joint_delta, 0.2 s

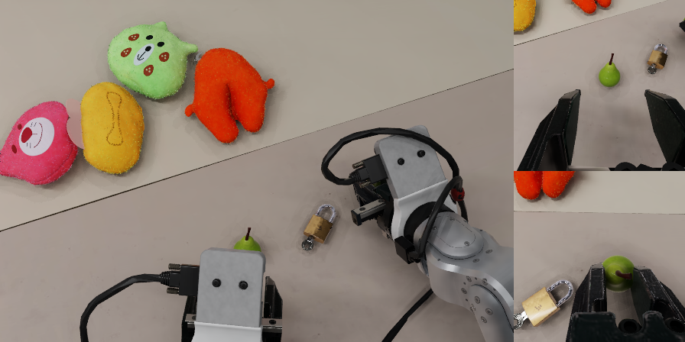R joints -13 -24 -7 -27 30 70 -11, 342 -185 33, 80 5 -59, 5 -100 -2, 17. L joints -54 36 -64 -35 -95 24 75, 272 -14 87, 74 -35 -57, -43 -90 0, 46. Camera 76 47 682, 44 -18 -88, -38 -93 0

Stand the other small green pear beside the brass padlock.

R530506472476513507501499 L500500500500500500500501
